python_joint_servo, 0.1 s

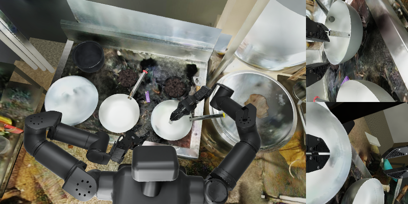R joints 93 -139 -56 -71 -54 -37 73, 366 -91 127, -53 63 -57, 76 65 1, 5. L joints -105 60 -138 -160 -86 -2 -62, 274 60 183, 59 -40 -70, 56 83 0, 44. Camera 42 0 1327, 33 2 -95, 7 -100 0
right.servo_j([1.624, -2.430, -0.978, -1.238, -0.951, -0.650, 1.270])
right.gripper.move(0.005)
left.servo_j([-1.831, 1.055, -2.402, -2.795, -1.495, -0.040, -1.085])
left.gripper.move(0.044)

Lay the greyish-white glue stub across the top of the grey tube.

right.servo_j([1.628, -2.431, -0.976, -1.234, -0.948, -0.651, 1.268])
right.gripper.move(0.000)
left.gripper.move(0.046)
